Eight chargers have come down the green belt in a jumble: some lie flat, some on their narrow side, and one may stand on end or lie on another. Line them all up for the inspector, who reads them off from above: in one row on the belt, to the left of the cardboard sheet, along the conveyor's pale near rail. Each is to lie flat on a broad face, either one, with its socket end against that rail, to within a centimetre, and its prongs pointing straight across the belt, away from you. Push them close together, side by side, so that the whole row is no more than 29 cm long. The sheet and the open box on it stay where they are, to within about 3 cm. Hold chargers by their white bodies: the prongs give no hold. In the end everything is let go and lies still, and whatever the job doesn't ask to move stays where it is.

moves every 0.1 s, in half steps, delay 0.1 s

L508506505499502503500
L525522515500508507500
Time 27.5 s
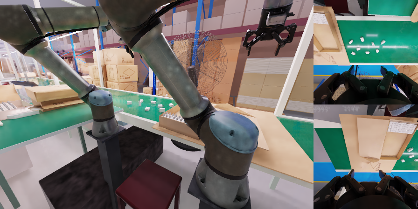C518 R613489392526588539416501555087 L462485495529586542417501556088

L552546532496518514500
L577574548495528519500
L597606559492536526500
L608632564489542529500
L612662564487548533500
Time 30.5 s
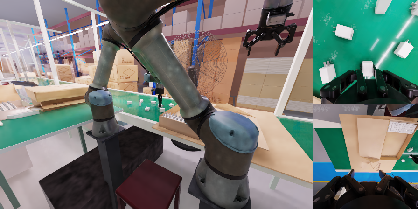C518 R613489392526588539416501555087 L505590516500600500499500600034

L500458500500500500466
L497438479500484500466
L493436457500466500490
L494460462500424500490
L497484483500394500490
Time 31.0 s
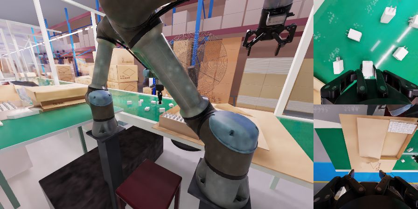C518 R613489392526588539416501555087 L504579510500600500478500598034

L499500498500374500490
L500500500500374500490
L502498499500422500490
L502500499500468500490
hold
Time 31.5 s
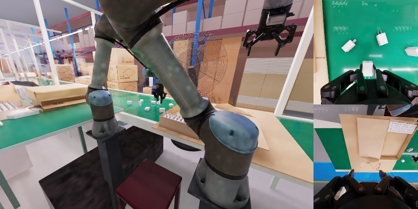C518 R613489392526588539416501555087 L504580510500600499417500556034

hold
hold
L505496481
L513490427
L518484357
L512482300502498499490
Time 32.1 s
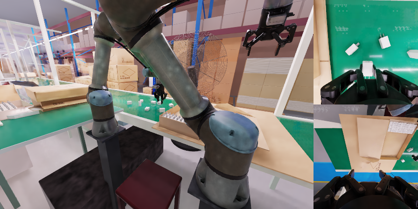C518 R613489392526588539416501555087 L506578498500600499417500556034

L490488271
L463500271
L437514291500498500490
L427524329
L432526377
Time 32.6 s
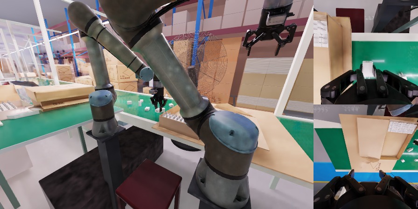C518 R613489392526588539416501555087 L497579449500600500416500555034

L453520428
L478508471
L496502493
hold
hold
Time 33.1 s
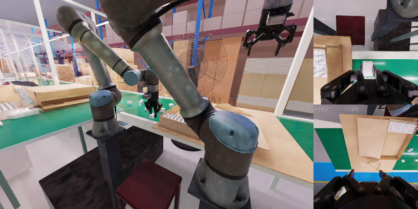C518 R613489392526588539416501555087 L491582440500600500416500555034

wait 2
L501510502
L501520502
L498528501
L498528501
L498528501
L498530501
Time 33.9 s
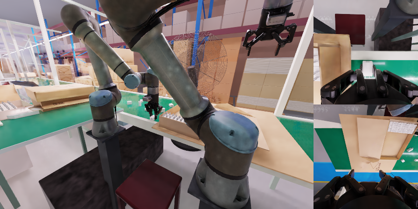C518 R613489392526588539416501555087 L492587440500600500416500555034

L498520501500498500514
L498512501500498500510
L498478501500498500510
L496454500
L499436522500484500515
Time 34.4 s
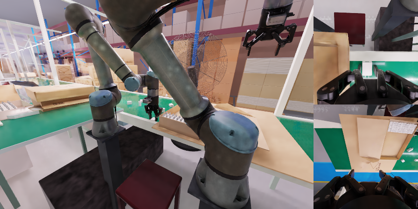C518 R613489392526588539416501555087 L491586440500600500416500554044

L499438545500468500516
L500462539500472500514
L500484516500488500500
hold
hold
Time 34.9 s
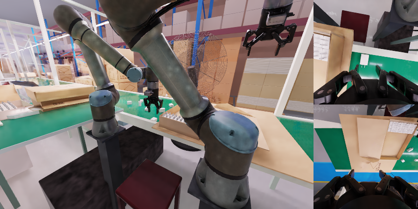C518 R613489392526588539416501555087 L491578446500600500409500542060

hold
L505496509500494500500
L522490533500478500500
L544480574500456500500
L560476620500436500500
L564478667500418500500
L553490708500406500500
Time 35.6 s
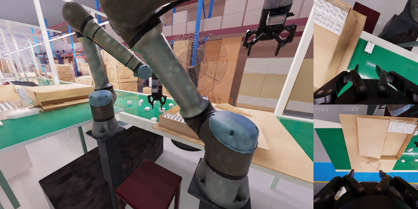C518 R613489392526588539416501555087 L501574465500600500400500506060

L530504740500400500500
L497518762500398500500
L464532765498402501500
L436542749498410501500
L420548714498422501500
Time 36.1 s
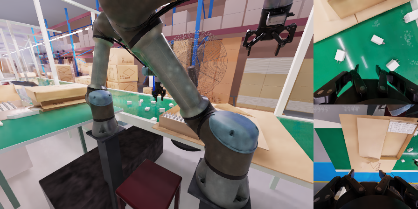C518 R613489392526588539416501555087 L500579524500600500426500433060

L421542665500440500500
L443530601500462500500
L474514543500484500500
L494504510
hold
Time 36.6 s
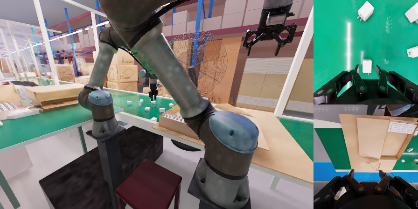C518 R613489392526588539416501555087 L489584546500600500448500415060

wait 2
L498512501
L498522501
L499532498
L498534497
L499524498500502500460
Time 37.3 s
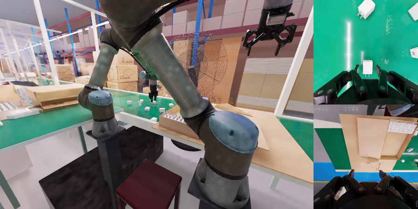C518 R613489392526588539416501555087 L489589546500600500448500415060

L499512498500502500460
L499502498500502500460
L499502498500500500460
L499480498500500500466
L499458498500500500466
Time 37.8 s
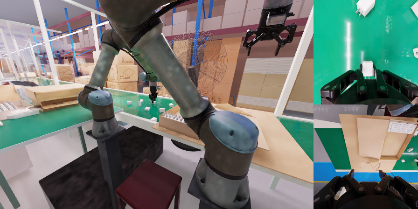C518 R613489392526588539416501555087 L489590546500600500447500415034

L498438478500516500466
L499436459500532500490
L498460462500528500490
L499484482500512500490
hold
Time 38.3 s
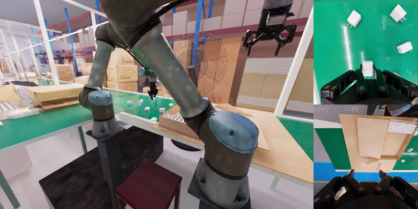C518 R613489392526588539416501555087 L488580540500600500436500423034

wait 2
L507494484500506500490
L525486444500522500490
L546476385500544500490
L555470326500564500490
L547468284500582500490
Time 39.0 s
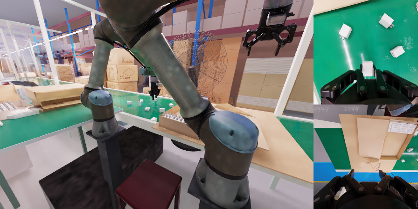C518 R613489392526588539416501555087 L495576522500600500420500441034

L525476260500592500490
L496490254500600500490
L466508265502600499490
L441522291502598499490
L428534327500590500490
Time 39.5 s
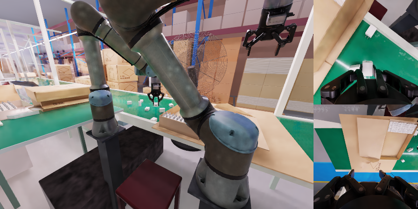C518 R613489392526588539416501555087 L492575468500600500401500514034

L428538366500578500490
L440536406500560500490
L460524444499538498490
L482510478500516500490
L495502496
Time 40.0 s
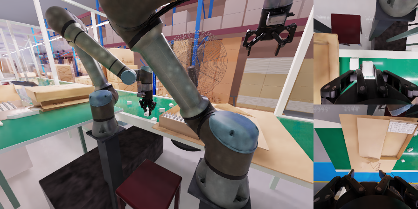C518 R613489392526588539416501555087 L481582448500600500416500554034

hold
hold
hold
L500510500
L500520500
L500530500
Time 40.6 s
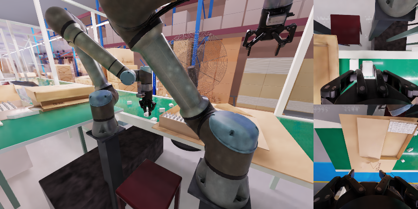C518 R613489392526588539416501555087 L481583448500600500416500554034

L500530500
L499530498
L499528498
L499520498500500500514
L498510501500500500510
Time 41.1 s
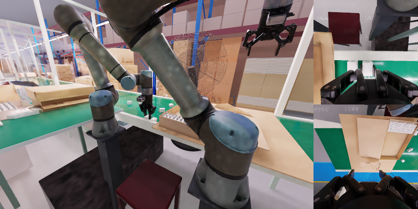C518 R613489392526588539416501555087 L481590447500600500416500554034

L497480499500500500510
L497454499
L499436522500484500515
L499438545500468500516
L497462539500472500515
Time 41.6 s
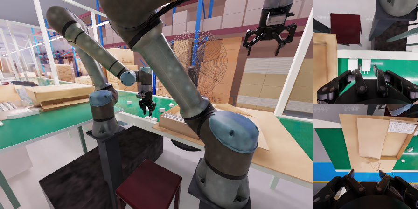C518 R613489392526588539416501555087 L480581451500600500412500547058

L500484516500488500500
hold
hold
hold
hold
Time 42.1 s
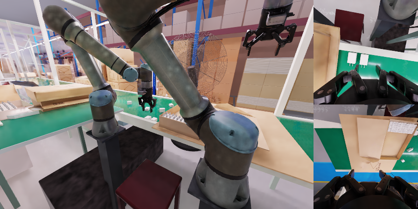C518 R613489392526588539416501555087 L480579453500600500409500542060

L503498510500498500500
L508498537500494500500
L511500577500488500500
L509504618500484500500
L499512644500482500500
L486522657500482500500
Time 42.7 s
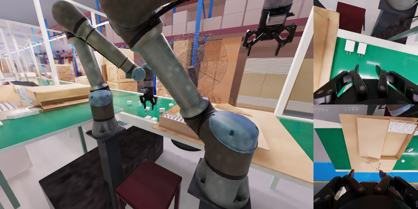C518 R613489392526588539416501555087 L482579472500600500406500533060

L471530652500482500500
L466530627500486500500
L471522585500490500500
L486512539
L496504509
